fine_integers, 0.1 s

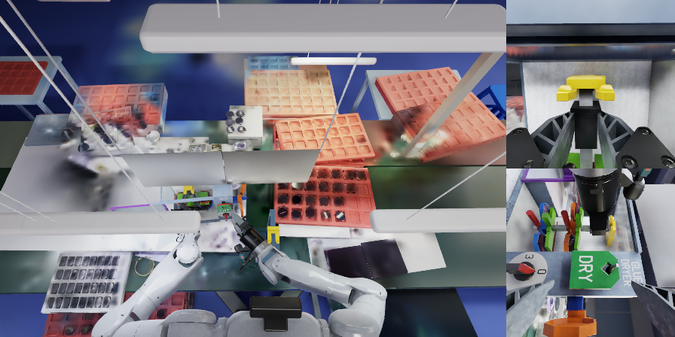R 395 128 254, 74 67 0, 0 -1 100, 82. L 503 303 267, 99 12 8, 12 -99 -1, 20. Camera 30 56 1284, 49 0 -87, 1 -100 1
39462,12790,25416,7724,17221,17351,8210,50316,30250,26723,-20623,-1156,-22382,1996

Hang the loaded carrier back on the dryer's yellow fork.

40753,14310,25526,7752,17223,17196,8238,50251,30242,26762,-20638,-1166,-22371,4592
